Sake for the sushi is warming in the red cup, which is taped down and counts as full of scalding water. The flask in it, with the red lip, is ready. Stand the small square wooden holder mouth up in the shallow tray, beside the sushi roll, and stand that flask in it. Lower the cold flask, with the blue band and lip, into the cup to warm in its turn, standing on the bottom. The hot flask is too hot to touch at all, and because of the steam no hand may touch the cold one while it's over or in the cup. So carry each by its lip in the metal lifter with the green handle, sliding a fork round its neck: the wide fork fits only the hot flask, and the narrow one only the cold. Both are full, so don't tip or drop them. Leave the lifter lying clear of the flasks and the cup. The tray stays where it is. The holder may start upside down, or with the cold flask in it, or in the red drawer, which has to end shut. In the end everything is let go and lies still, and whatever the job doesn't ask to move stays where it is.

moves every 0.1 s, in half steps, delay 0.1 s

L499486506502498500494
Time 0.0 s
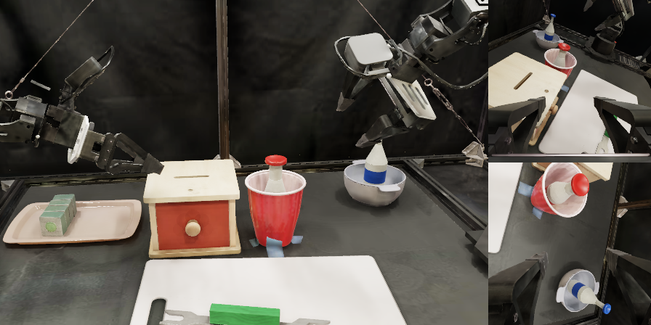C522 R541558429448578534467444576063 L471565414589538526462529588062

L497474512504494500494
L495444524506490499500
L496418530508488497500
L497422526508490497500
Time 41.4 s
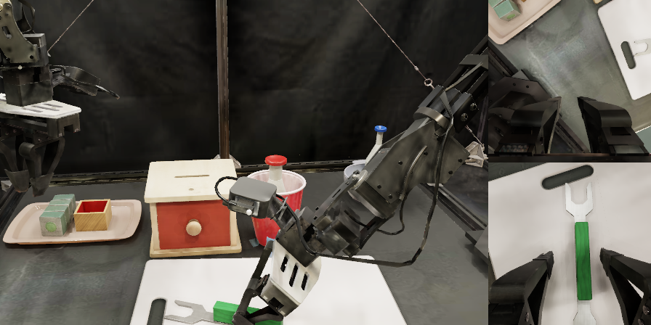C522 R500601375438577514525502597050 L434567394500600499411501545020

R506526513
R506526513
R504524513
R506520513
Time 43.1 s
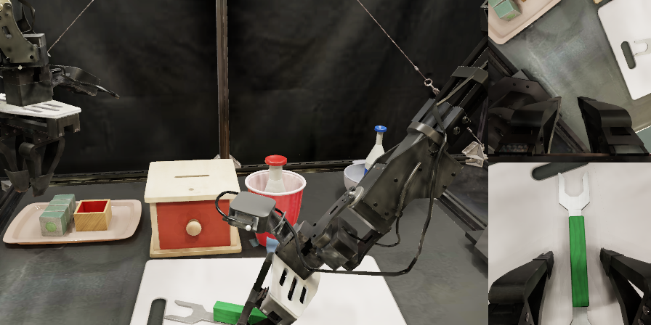C522 R501606377439578515526501597036 L434567394500600499411500545020

R498498500500500502464
R500498498500500500484
R500498498500500500485
R500498498500500500485
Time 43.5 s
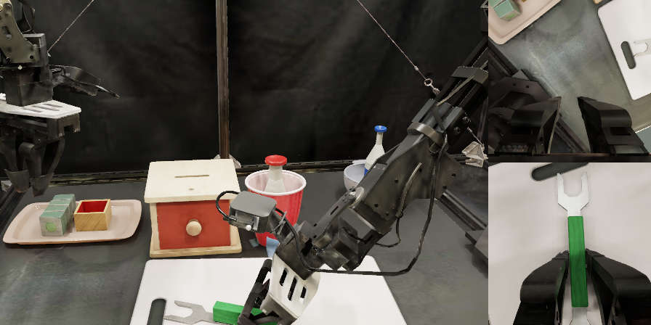C522 R501606377439577515526501597016 L434567394500600499411500545020

R500500498500500500485
R500484498
R500470498
R505440509
R508412519
R523398543498506504490
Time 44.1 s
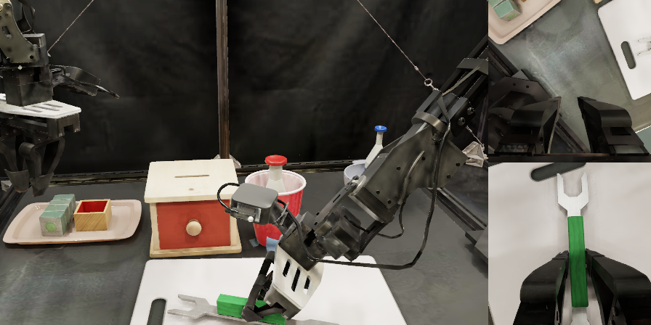C522 R502599378439578515525500597016 L434567394500600499411500545020

R538402565498508504490
R549410581498510502490
R552414583498508502490
R554416583498508502490
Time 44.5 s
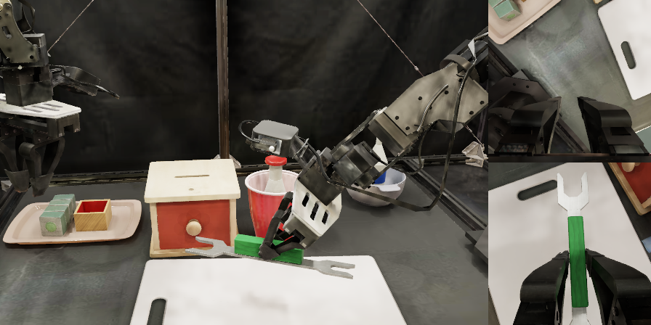C522 R511581392439578518529501596016 L434567394500600499411500545020

R554416583498508502490
R554420581500508500490
R553424581500508500490
R554432583498508500490
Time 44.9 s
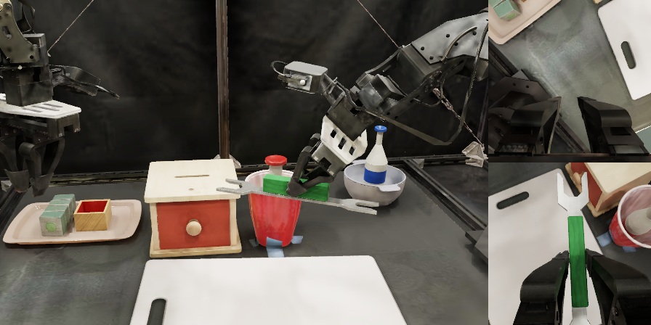C522 R519568405440577520533501594016 L434567394500600499411500545020

R556436585498508500490
R552458583498508500490
R549478575498508500490
R542492566500506500490
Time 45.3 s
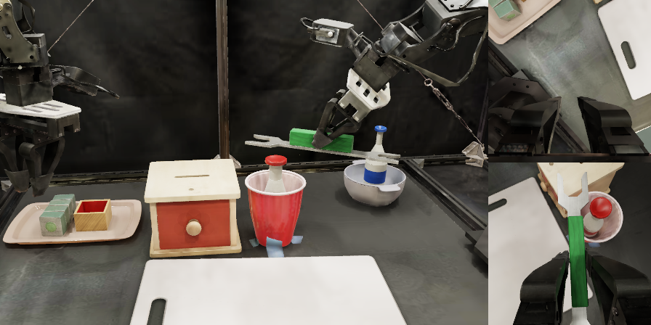C522 R529559419440577522537502593016 L434567394500600499411500545020

R525498541
R520504535500504498490
R518508532
R519508539
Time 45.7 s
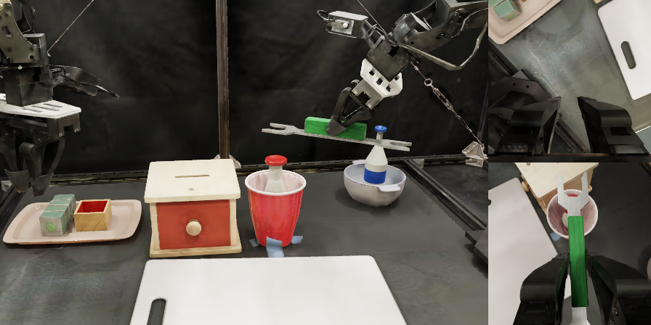C522 R534558427441577523538502592016 L434567394500600499411500545020

R516506534500504500490
R511506526
R508506519
R506506517
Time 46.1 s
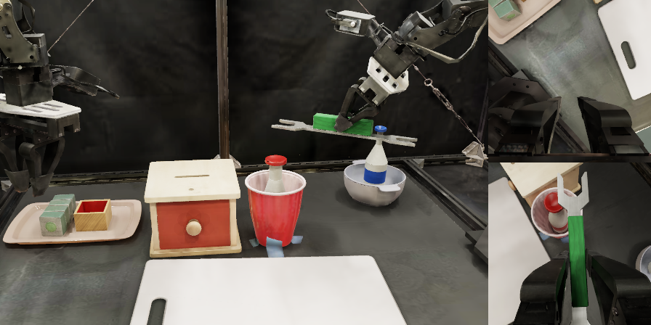C522 R537558432441577524540502592016 L434567394500600499411500545020

R504506517
R504508515
R504508517
R502508514498502500490
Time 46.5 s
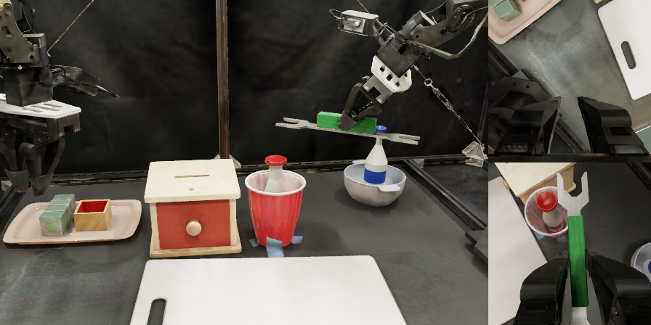C522 R539558434441577524540502592016 L434567394500600499411500545020

R499506510
R496506503
R496508503
R496506503
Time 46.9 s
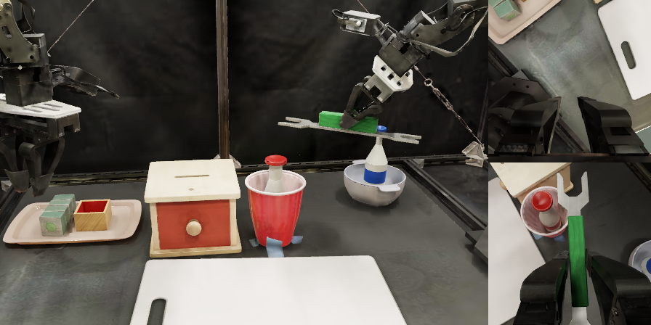C522 R539558435441577524541503591016 L434567394500600499411500545020

R496506501
R498506502
hold
hold
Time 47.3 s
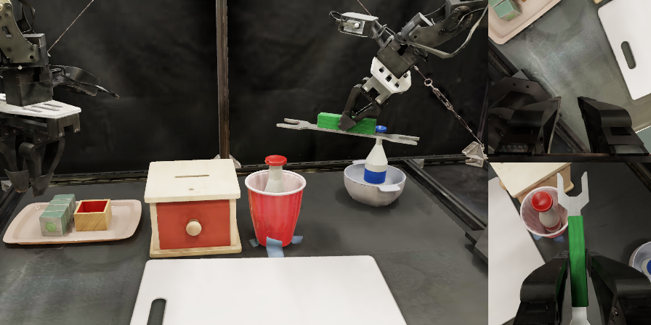C522 R539559435441577524541503591016 L434567394500600499411500545020

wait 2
R507506491500494500490
R516510482500488500490
R531520463500478500490
R540528453500472502490
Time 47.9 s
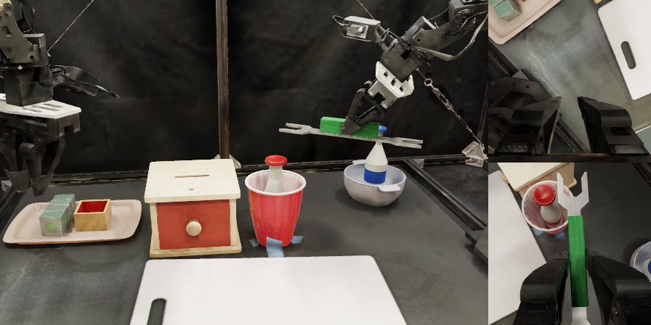C522 R542561433440578520534502594016 L434567394500600499411500545020

R536542456500474502490
R527550463498480502490
R513556479498490500490
R501554490
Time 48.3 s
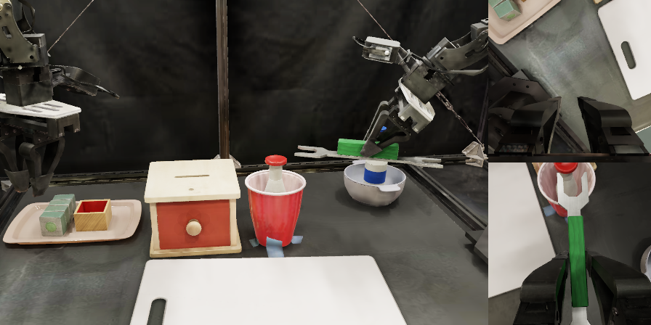C522 R547569427438577513521502598016 L434567394500600499411500545020

R492546497
R486538498
R482526500
R478518499
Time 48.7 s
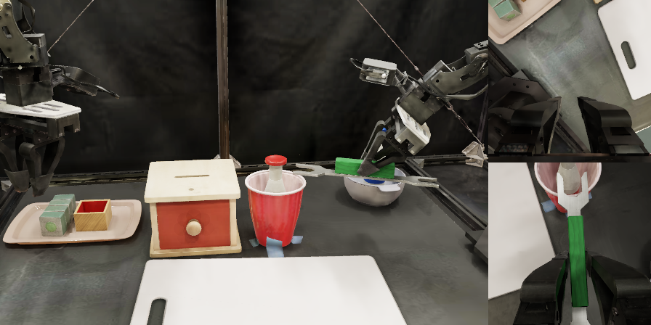C522 R545576427438577513522502598016 L434567394500600499411500545020

R474510501
R466500502
R459490503
R461488503
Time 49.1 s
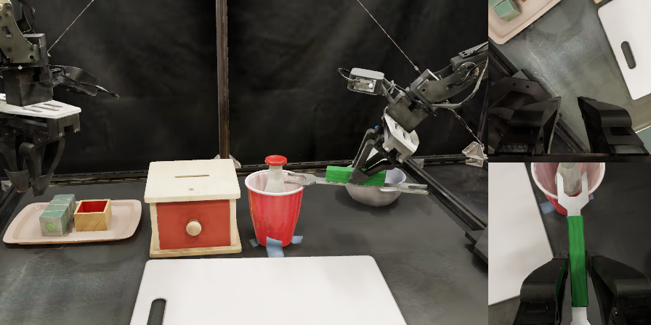C522 R541579428439578512522502598016 L434567394500600499411500545020

R468488502
R470486500
R472486501
R472488501
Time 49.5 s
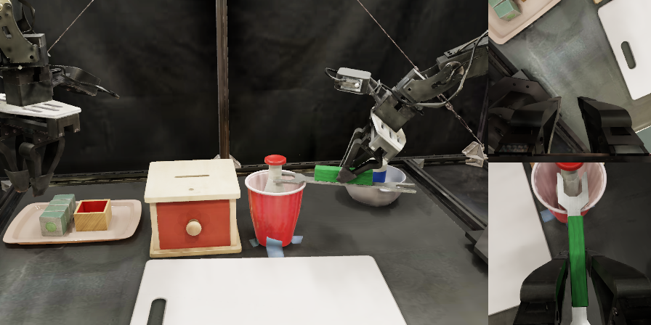C522 R537579429439578512522502598016 L434567394500600499411500545020

R474488501
R476486499
R478486499
R482488498
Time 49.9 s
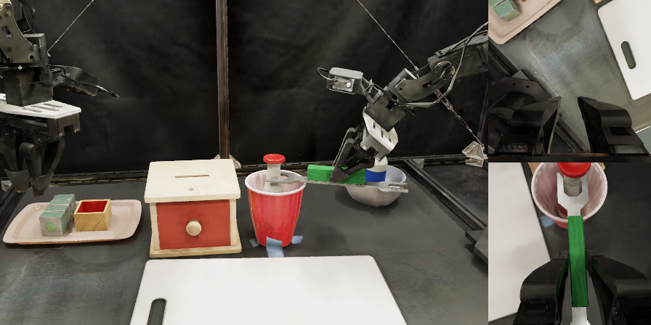C522 R535579429439578512522502598016 L434567394500600499411500545020

R486486498
R488486497
R488486497
R490488497
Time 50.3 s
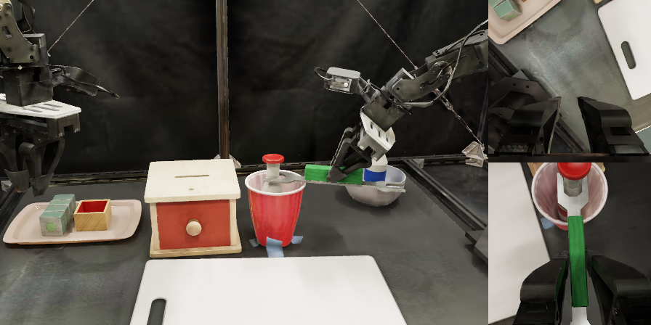C522 R534578430439578512522502598016 L434567394500600499411500545020

R490486497
R495490495
R494492497
R498496498
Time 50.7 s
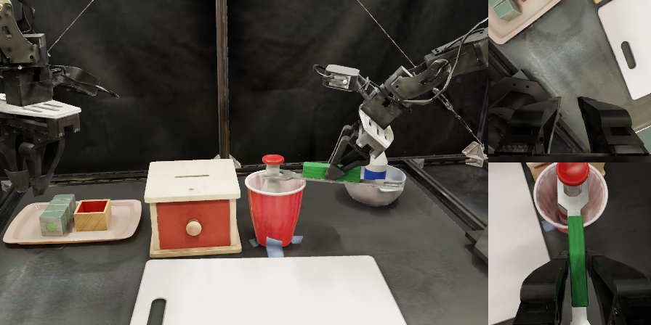C522 R533577429438578512521502598016 L434567394500600499411500545020

hold
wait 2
R498496500
R498492500
R496476500
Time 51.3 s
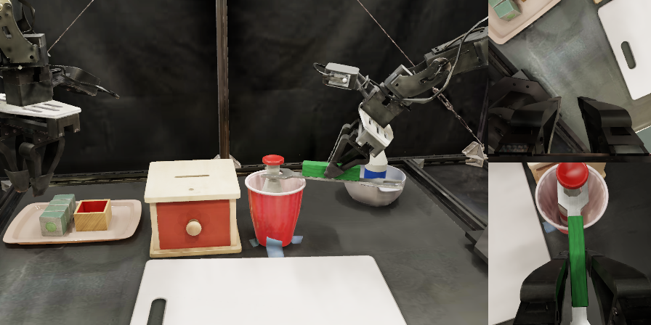C522 R533576429438578512521502598016 L434567394500600499411500545020

R496462501
R496438501
R498420502
R498400502
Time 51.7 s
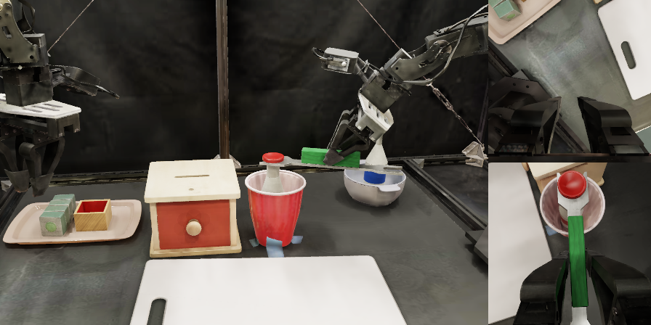C522 R533568429438578512521502598016 L434567394500600499411500545020

R500390502
R500390504
R500396502
R496414503
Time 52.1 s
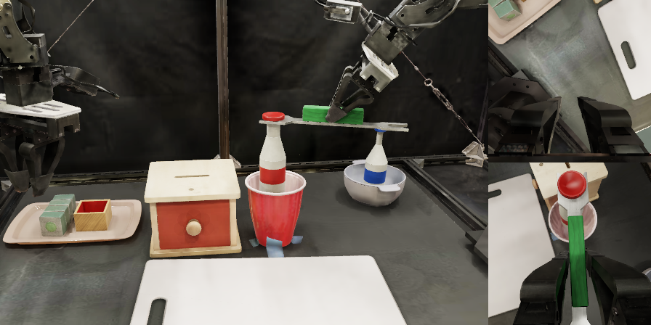C522 R532548429438578511520502598016 L434567394500600499411500545020

R493428507
R473452509
R454470512
R436486514
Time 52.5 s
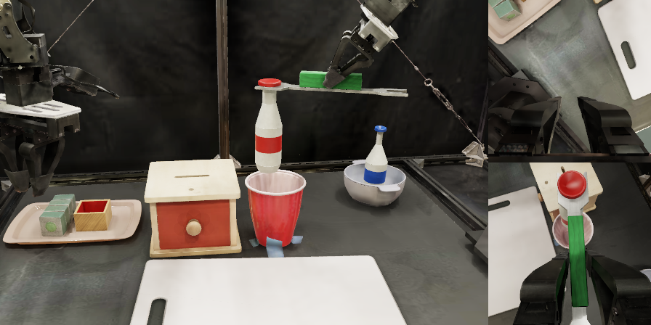C522 R529540429438578511520502598016 L434567394500600499411500545020

R423494517500500500490
R426496513
R424496513
R418496512
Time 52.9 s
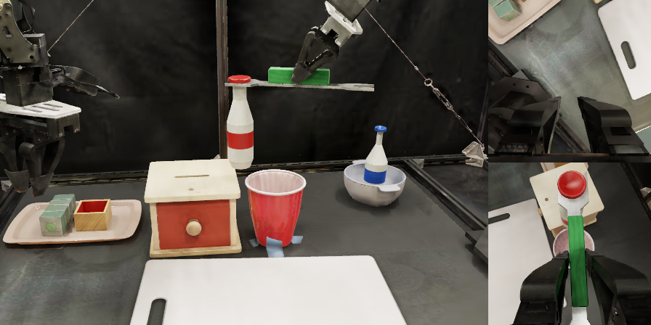C522 R514540432439578511520502598016 L434567394500600499411500545020

R416496512500498502490
R416494512
R416496512
R418496512
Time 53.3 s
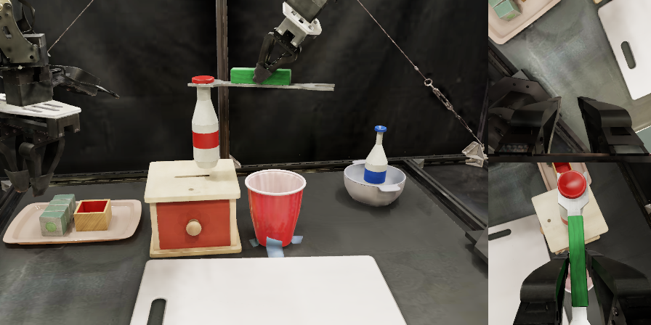C522 R500540434439578510519502598016 L434567394500600499411500545020

R418494512
R418492514
R418492512
R418492510501498504490
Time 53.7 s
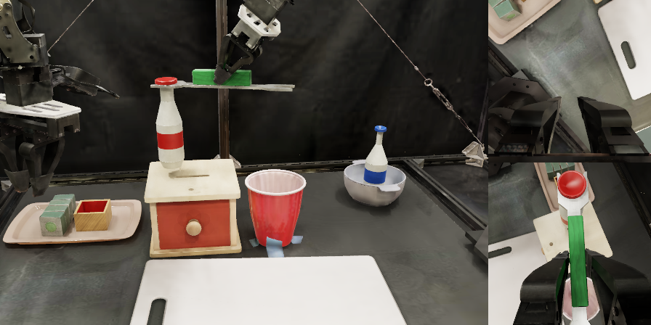C522 R487541436439579510519502598016 L434567394500600499411500545020

R418490512
R422490513
R424494513
R424504511
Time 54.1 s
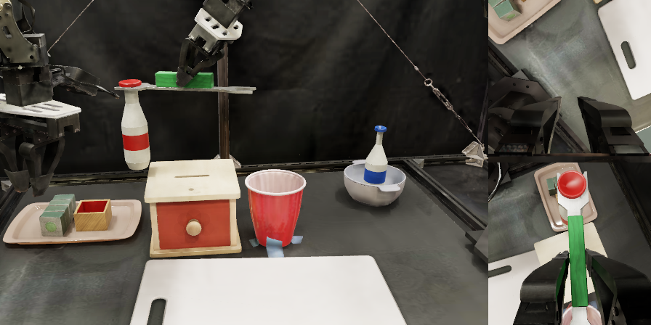C522 R471544439439579510518502598016 L434567394500600499411500545020

R441502507
R445510507
R443516507
R455512507
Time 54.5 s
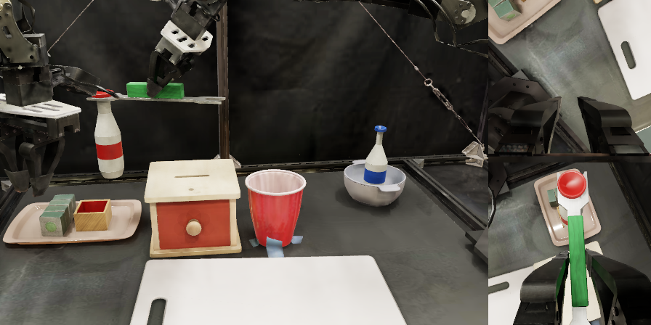C522 R460550440439579510518502598016 L434567394500600499411500545020

R463512506
R467508504
R469506506
R481492504499500506490
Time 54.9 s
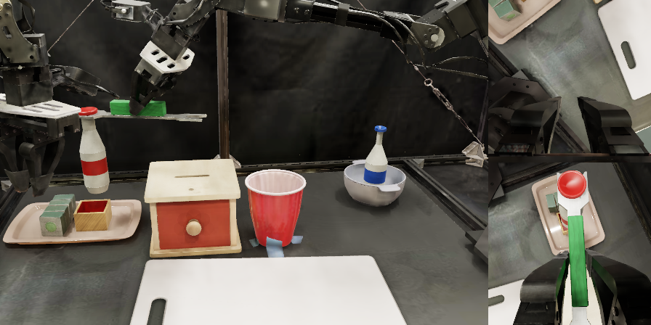C522 R455556441440579509518502598016 L434567394500600499411500545020

R492490503
R496492501501500506490
R498492502501500506490
R500500502
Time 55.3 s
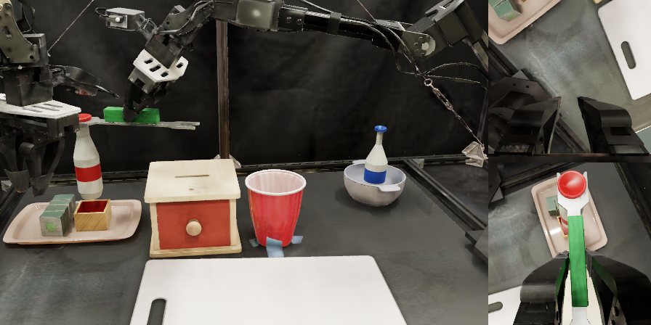C522 R453559441439578509518502598016 L434567394500600499411500545020

R502500502
R502492502
R504494500
R504498502
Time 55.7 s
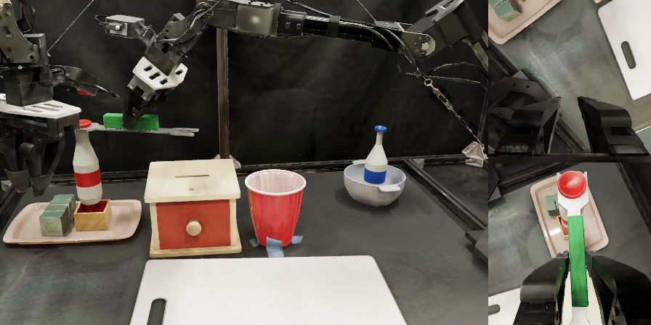C522 R453562441439578509518502598016 L434567394500600499411500545020

R504496502
R504488500
R504482500
R504480500
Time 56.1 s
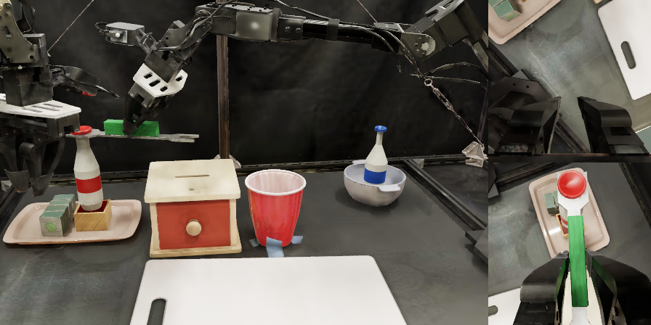C522 R453563441439579509518502598016 L434567394500600499411500545020

R504478502
R504478500
R504476500
R502472500
R504474502
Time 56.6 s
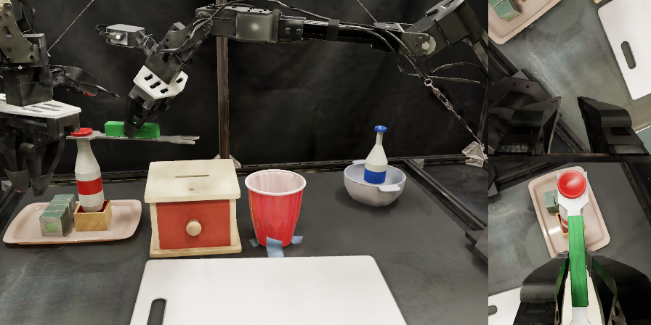C522 R453562441438578509518502598016 L434567394500600499411500545020

R502482500
R502494502
hold
hold
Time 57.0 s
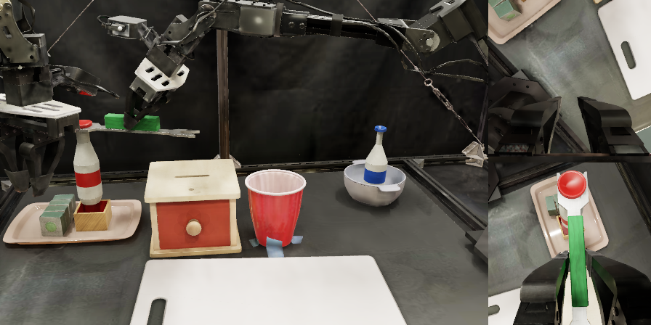C522 R453561441438578509518502598016 L434567394500600499411500545020

hold
R502502500
R502502500
R502508496
R502512498
R502518498
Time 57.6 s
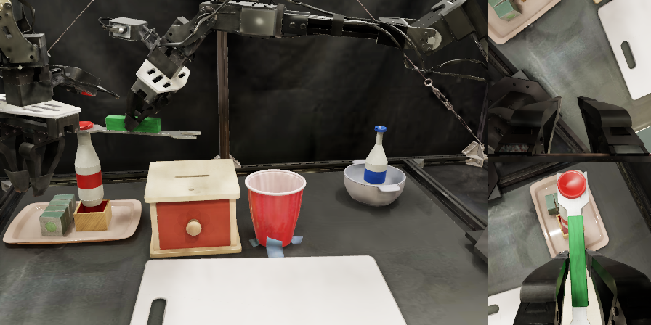C522 R454562441438578509518502598016 L434567394500600499411500545020

R500524498
R498528498
R498530498
R500530500
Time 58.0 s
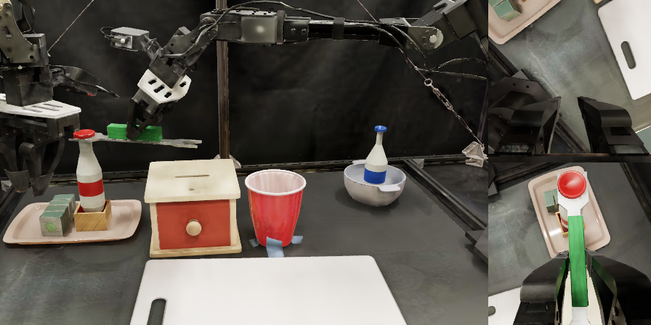C522 R454566441438578509518502598016 L434567394500600499411500545020

R498530498
R498530498
R498534498
R498532498
